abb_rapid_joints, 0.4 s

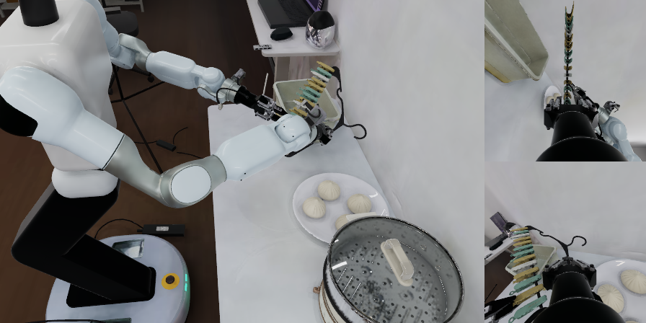R joints -9 80 -22 53 64 -30 1, 759 82 188, 64 59 -49, 47 -81 -35, 6. L joints 50 -46 2 -96 -115 7 -4, 612 133 212, 81 -53 -24, 3 -38 92, 43. Camera 357 -862 974, 8 72 -69, 99 -11 0
T_ROB_R: MoveAbsJ [-9.3,79.9,-21.8,53.4,64.1,-29.5,0.7], vmax, fine, tool0;
T_ROB_R: g_MoveTo 5.7;
T_ROB_L: MoveAbsJ [49.6,-45.7,1.5,-95.8,-114.9,7.2,-4.4], vmax, fine, tool0;
T_ROB_L: g_MoveTo 42.9;

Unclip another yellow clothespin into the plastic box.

T_ROB_R: g_MoveTo 0.0;
T_ROB_L: MoveAbsJ [48.8,-46.3,1.9,-94.9,-114.7,7.4,-4.6], vmax, fine, tool0;
T_ROB_L: g_MoveTo 0.0;
